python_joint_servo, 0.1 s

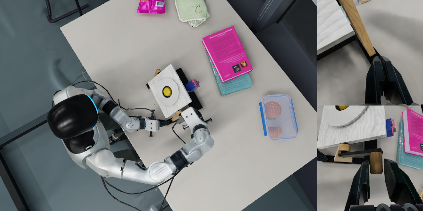R joints -84 -60 63 44 40 -9 72, 394 -142 183, 30 68 -67, 94 -8 34, 18. L joints -35 7 -61 -4 -24 34 43, 301 -100 31, 85 -41 -32, -50 -81 -30, 0. Camera 157 -260 1229, 12 20 -97, 85 -53 0
right.servo_j([-1.464, -1.046, 1.107, 0.764, 0.699, -0.153, 1.248])
right.gripper.move(0.018)
left.servo_j([-0.619, 0.130, -1.070, -0.066, -0.419, 0.596, 0.750])
left.gripper.move(0.000)

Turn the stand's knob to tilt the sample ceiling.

right.servo_j([-1.475, -1.060, 1.109, 0.741, 0.713, -0.110, 1.274])
right.gripper.move(0.004)
left.servo_j([-0.613, 0.140, -1.074, -0.047, -0.427, 0.611, 0.741])
